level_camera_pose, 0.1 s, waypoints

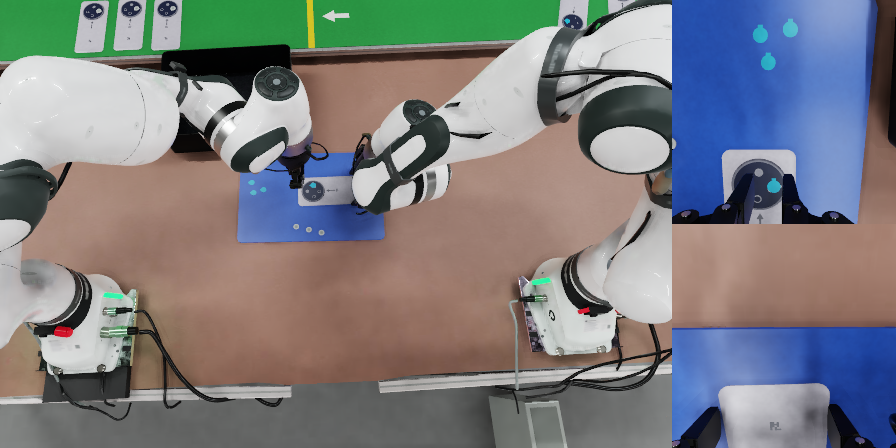R 48 1022 421, -28 96 -1, 5 0 -100, 77. L -84 956 428, 2 100 1, -5 -1 100, 23. Camera 1029, 0 95 31, 100 0 0
R512755355472596499505500400077 L479739357502600501495499600023

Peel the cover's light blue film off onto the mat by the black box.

R512755355472596499504500400076 L485744358499600500496500600023
